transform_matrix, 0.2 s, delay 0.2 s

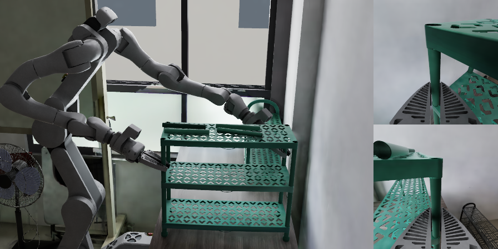R 308 -280 322, 90 -20 -38, -21 -98 0, 21. L 802 -75 309, 68 -55 -48, -63 -78 0, 20. Camera 538 -1770 1049, -9 94 -34, 100 10 0
right matrix: 0.371 -0.213 0.904 0.308 -0.078 -0.977 -0.198 -0.280 0.925 0.003 -0.380 0.322; gripper: 0.021
left matrix: 0.372 -0.629 0.682 0.802 -0.306 -0.777 -0.550 -0.075 0.876 -0.005 -0.482 0.309; gripper: 0.020

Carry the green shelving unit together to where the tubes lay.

right matrix: 0.368 -0.221 0.903 0.308 -0.081 -0.975 -0.205 -0.281 0.926 0.002 -0.377 0.323; gripper: 0.053
left matrix: 0.372 -0.628 0.684 0.803 -0.304 -0.778 -0.550 -0.073 0.877 -0.003 -0.480 0.307; gripper: 0.053
